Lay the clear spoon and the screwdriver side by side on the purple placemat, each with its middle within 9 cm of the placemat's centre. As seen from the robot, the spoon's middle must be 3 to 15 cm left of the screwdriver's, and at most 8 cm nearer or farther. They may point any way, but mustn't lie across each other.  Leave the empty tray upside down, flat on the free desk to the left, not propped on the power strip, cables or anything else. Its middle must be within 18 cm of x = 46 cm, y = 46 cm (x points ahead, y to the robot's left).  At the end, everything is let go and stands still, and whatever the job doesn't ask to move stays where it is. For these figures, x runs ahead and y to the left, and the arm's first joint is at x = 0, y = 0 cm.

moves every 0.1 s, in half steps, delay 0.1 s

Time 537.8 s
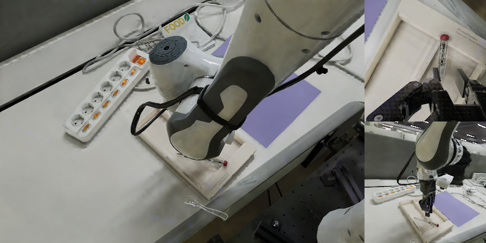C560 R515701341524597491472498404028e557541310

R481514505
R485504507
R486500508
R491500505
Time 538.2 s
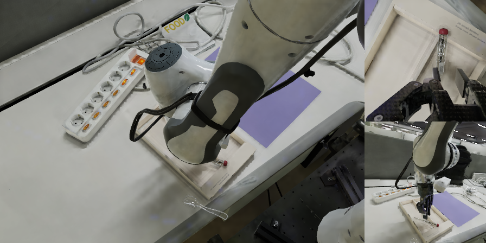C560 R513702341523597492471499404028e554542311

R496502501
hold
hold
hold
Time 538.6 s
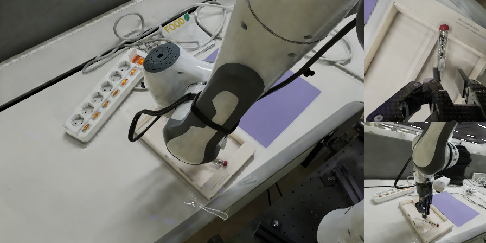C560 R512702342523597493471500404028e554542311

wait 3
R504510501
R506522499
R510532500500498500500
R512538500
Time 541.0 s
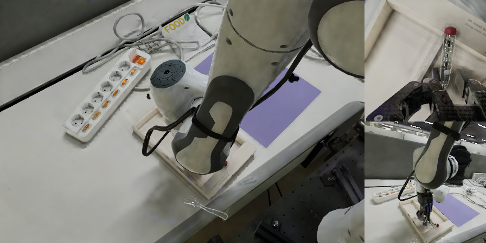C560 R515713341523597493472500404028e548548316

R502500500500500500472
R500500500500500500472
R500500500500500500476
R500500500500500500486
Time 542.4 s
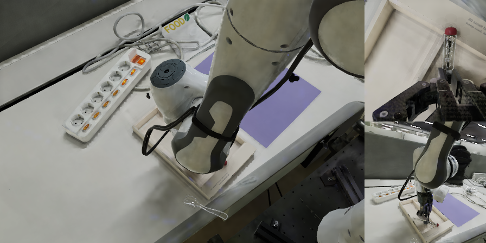C560 R514712342523597494472500404013e549547315

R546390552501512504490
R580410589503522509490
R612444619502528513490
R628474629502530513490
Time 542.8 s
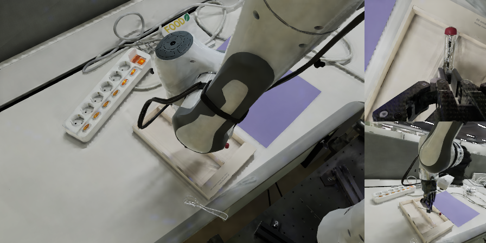C560 R517700352520598496465503406013e558541312

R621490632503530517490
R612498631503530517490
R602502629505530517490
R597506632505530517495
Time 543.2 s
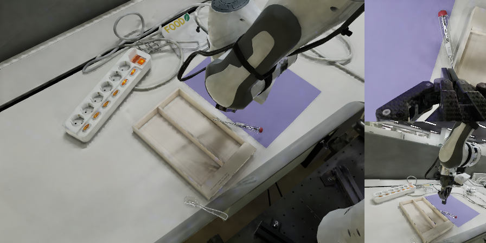C560 R538697376512599497447503416000e566540318

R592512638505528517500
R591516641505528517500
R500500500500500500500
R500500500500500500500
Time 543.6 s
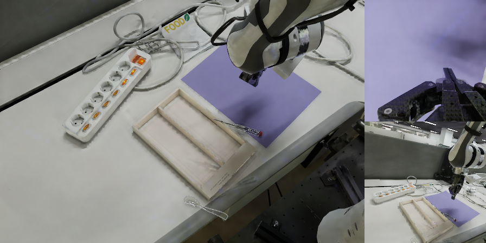C560 R553697395505600499435503424000e569542324

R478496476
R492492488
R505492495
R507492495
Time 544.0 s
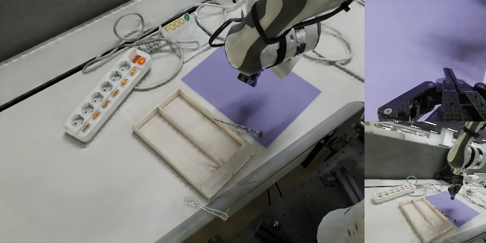C560 R549698392506600499437503423000e569543325

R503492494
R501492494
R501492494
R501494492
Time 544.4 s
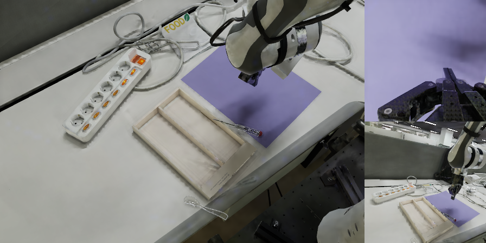C560 R549698392506600499436503423000e569542325

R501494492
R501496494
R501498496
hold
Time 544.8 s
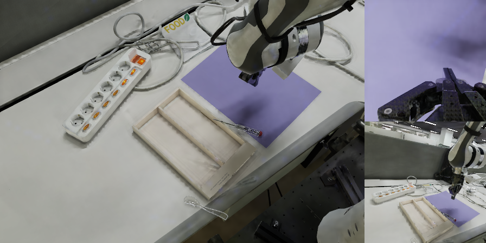C560 R550697392505600499435503424000e569542324

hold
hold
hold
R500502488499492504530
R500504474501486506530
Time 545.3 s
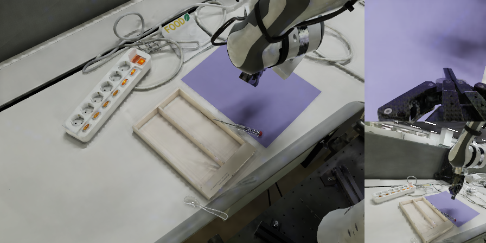C560 R550697391505600499436502423004e570541323

R501506437506472513526
R500508405508458522516
R503506377510448526506
R509502364511442528500
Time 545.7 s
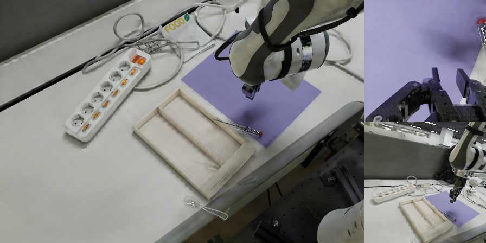C560 R548700380495600500451497413030e573540322

R512512384512448522500
R510526406513452518500
R502544440510466512500e561534582
R493560468507478507500e554556611
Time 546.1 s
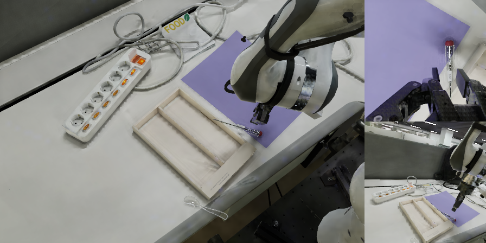C560 R550701366486599503469498405030e579539321

R480566488503488507500
R471564501499496506500
R468556509499500506500
R469548513499500506500
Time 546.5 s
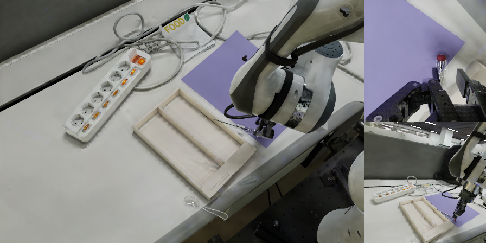C560 R551708361485599504476500403030e584544332

R475536516
R481526515
R485520516
R487514514
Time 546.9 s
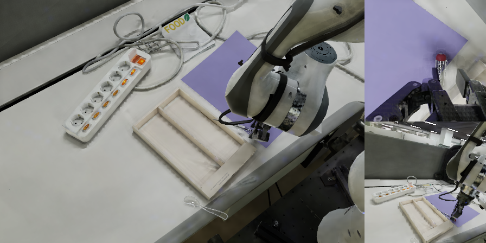C560 R549711361484599503476499403030e585548338

R487514514
R489512514
R490512510
R493510507
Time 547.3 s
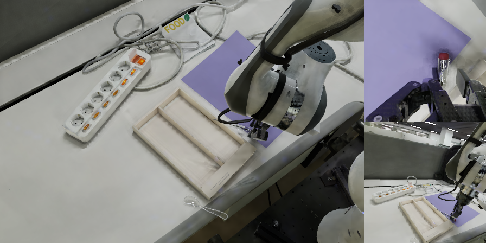C560 R548712363483598504476499403030e586549339

R493508503
R496504499
hold
R498496498
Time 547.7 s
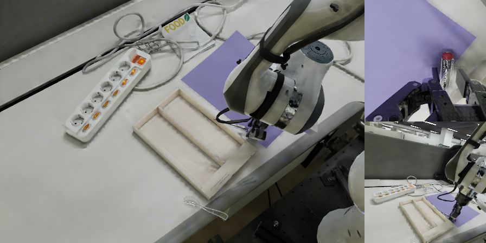C560 R548713363482598503476499403030e586551341

R498496500
R500496500
R502496500
R502496500
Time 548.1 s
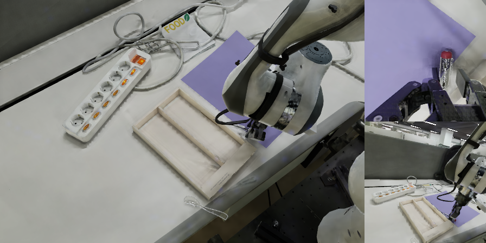C560 R547713363482598503477499403030e586551341

R502496500
R502496500
R502494500
R502496500
R502496498
R501498496
R501498494
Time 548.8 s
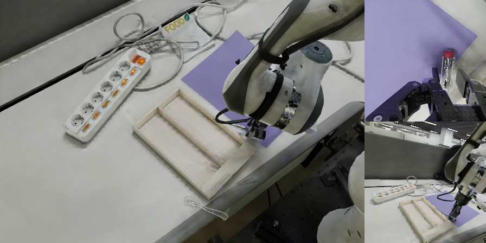C560 R547713364483598504476500403030e586551341

R501500494
R501500494
R501500496
hold
hold
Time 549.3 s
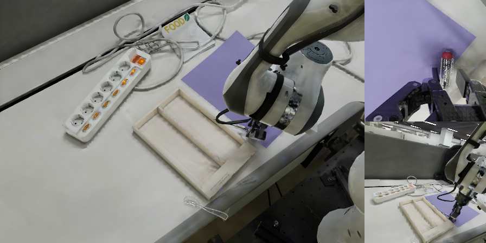C560 R548713363483598504476500403030e585551341

hold
hold
R496502499
R496504499
R496504499
R496504499
R496504499
R496504499
R496504499
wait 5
R499506504
R499508506
R499506508
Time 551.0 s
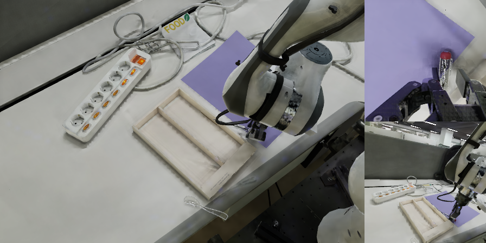C560 R548713363483598503476499403030e585551341

R497504508
R497504506
R497502506
R497502504
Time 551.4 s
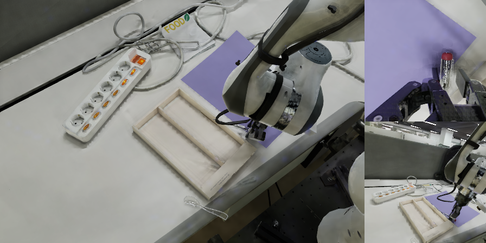C560 R547714363483598503476499403030e585551342

R499500504
hold
hold
hold
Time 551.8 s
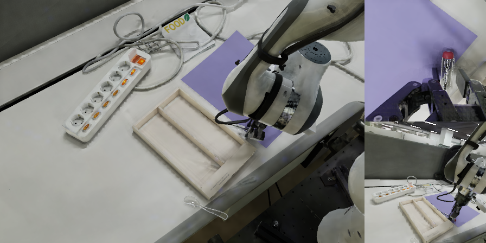C560 R547714364482598503476499403030e585552342

hold
R502500500500500500470
R502500500500500500470
R502500500500500500474
R502500500500500500484
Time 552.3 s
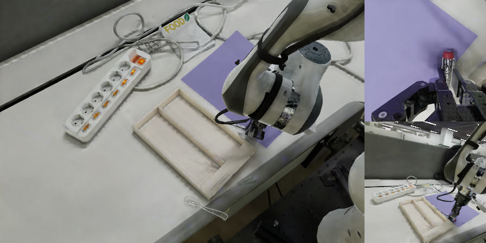C560 R547714364482598503476499403013e585552342

R502500500500500500486
R502500500500500500486
R502500500500500500486
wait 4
R503482496
R505464493
R507428495
R507392495500502500490
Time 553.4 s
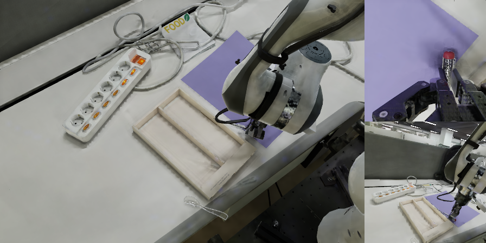C560 R547713364482598503476499403013e585550340

R528390537497520493490
R552400578494538485490
R570430613492556478490e455454407
R572452636490568476490e466486464
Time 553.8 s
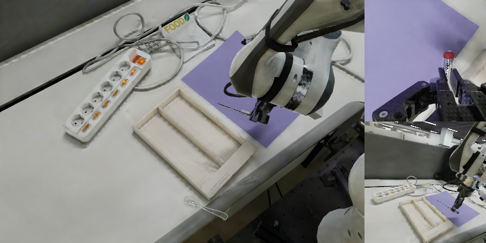C560 R550702370483599503469498405013e581541326

R568474650488574478490
R567494656488576478490
R554526635489560482490
R537556606492542486490
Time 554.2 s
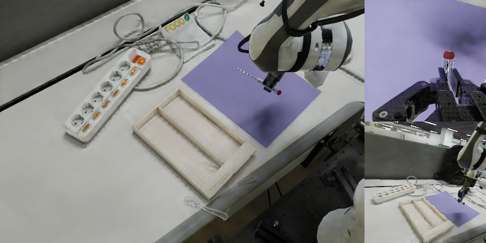C560 R563697394495600503437499422013e578541326

R516580570493526493490
R505588543493514495490
R497576528494508497490
R494560523498506498490
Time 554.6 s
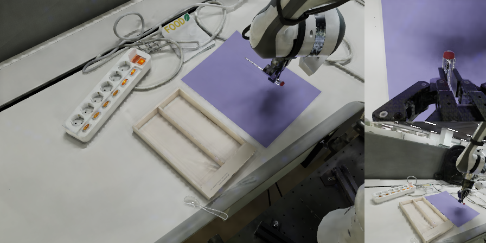C560 R566708402499600499431499427013e575548336

R493544519500506500490
R494534513502506500490
R492520509502506500490
R491512507502506502490
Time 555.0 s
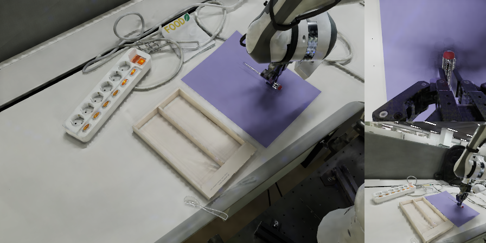C560 R567714404500600499431499427013e574553342

R489504504502506502490
R489500504502506502490
R487500504502506502490
R487500502502506502490
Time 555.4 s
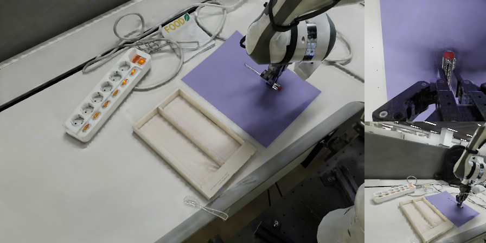C560 R567714404500600499431499428013e574554342

R487500502
R492500501
R496500499
hold
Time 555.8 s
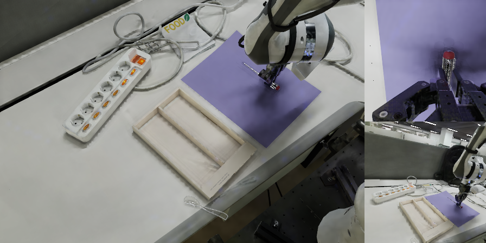C560 R566714404499600500429499429013e574554342

hold
hold
hold
hold
R498500500500500500532
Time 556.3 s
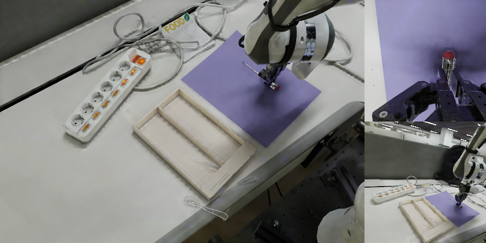C560 R566714404499600500429499429013e574554343

R500500500500500500532
R500498500500500500531
R500498500500500500521
R500484500500500500511
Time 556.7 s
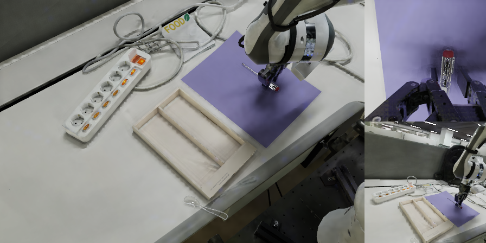C560 R566714404499600500429499430043e574554342

R500470500
R488434488
R476400476
R442398437
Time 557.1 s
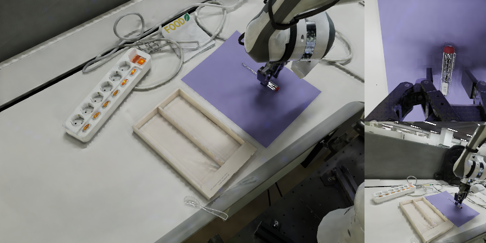C560 R565711406498600501429499430045e574552340

R413408402
R394434372497496495500
R390456359495496495500
R392470360497496495500
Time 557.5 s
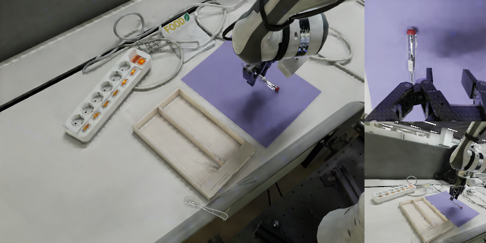C560 R548700393498600501429499429045e570544328

R397476367
R396476375
R395478379
R393478380
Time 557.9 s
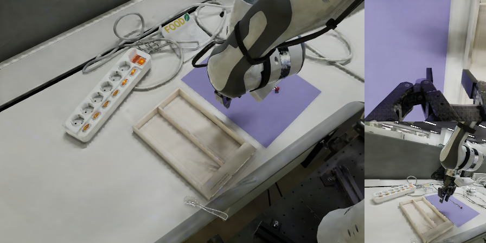C560 R529699375498600499430498429045e565541319

R392478382503498496500
R392480384
R392480384
R404488394
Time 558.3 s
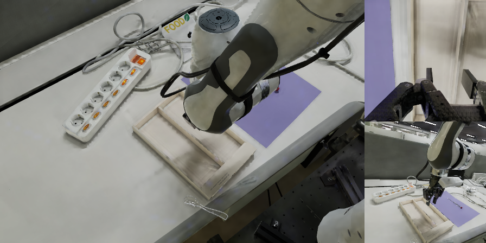C560 R510697358499600500430499429045e560540312

R413496406
R429510427
R439522441
R458530460
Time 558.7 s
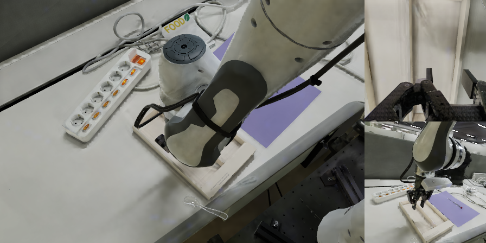C560 R499697345498600500430499429045e557540308

R470532475
R481524491
R490516498
R495508503
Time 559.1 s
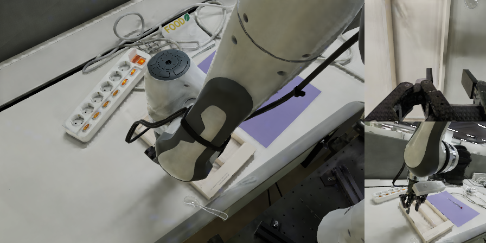C560 R494701340499600499430499429045e552542308

R498504502
hold
hold
hold
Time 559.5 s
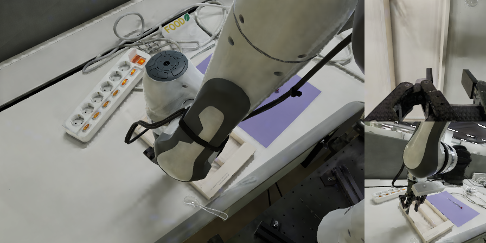C560 R493701340499600500430499429045e551543308

hold
hold
hold
hold
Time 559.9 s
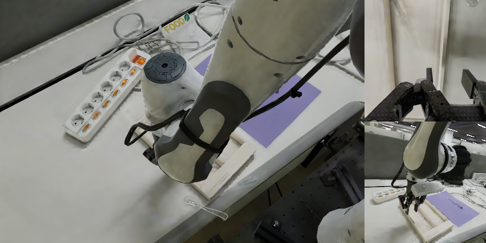C560 R493702340500600500430500428045e551543308

hold
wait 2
R500510498
R500522498498498498500
R498538498
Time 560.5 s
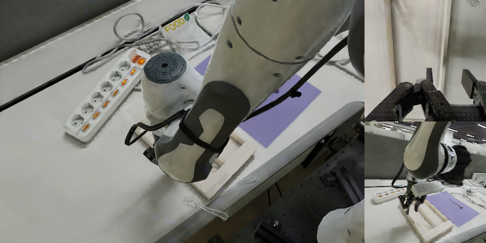C560 R494702340500600500430500428045e550544309

R496550499
R494558501
R494560501
R493554503
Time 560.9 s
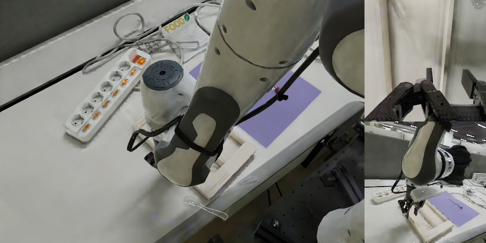C560 R494709340502600499431501428045e546547311

R493544503
R493528505
R493514505
R493504505
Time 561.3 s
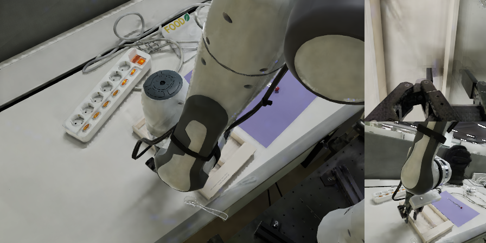C560 R494715340502600499431501428045e542551313

R495500503
R496498501
hold
hold
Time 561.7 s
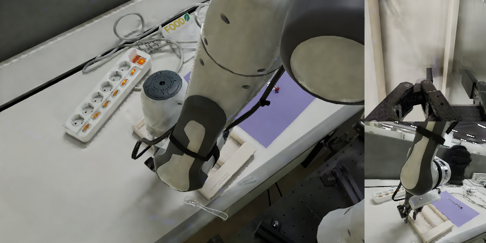C560 R493715340501600500431501428045e541552313

hold
hold
R504502499
R504500499
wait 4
